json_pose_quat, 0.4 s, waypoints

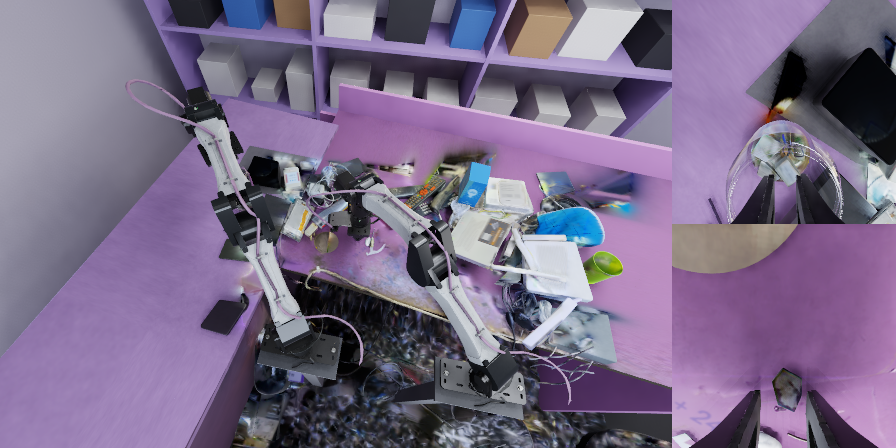R 363 131 -10, 0 -1 -100, 99 10 0, 23. L 424 542 186, 32 23 -92, 66 -75 4, 11. Camera -121 114 831, 52 10 -85, 18 -98 0
{"right": {"position": [0.363, 0.131, -0.010], "rotation": [0.004, 0.670, 0.742, -0.001], "gripper": 0.023}, "left": {"position": [0.424, 0.542, 0.186], "rotation": [0.050, -0.916, -0.350, -0.192], "gripper": 0.011}}

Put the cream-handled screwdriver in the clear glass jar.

{"right": {"position": [0.364, 0.132, -0.016], "rotation": [0.004, 0.670, 0.742, -0.003]}, "left": {"position": [0.424, 0.542, 0.187], "rotation": [0.051, -0.915, -0.350, -0.192], "gripper": 0.010}}
